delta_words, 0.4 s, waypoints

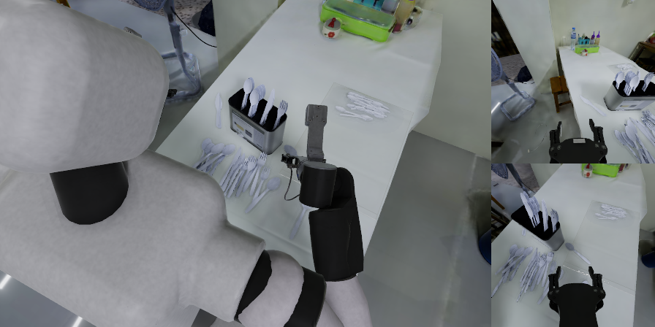R 151 694 438, 7 75 66, 99 3 -14, 70. L -252 693 704, 55 59 59, 75 -3 -66, 70. Camera 839, 0 85 52, 100 0 0

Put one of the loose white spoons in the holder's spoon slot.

R left 97 down 38 near 50 tipnear 17 cw 17 tipleft 5
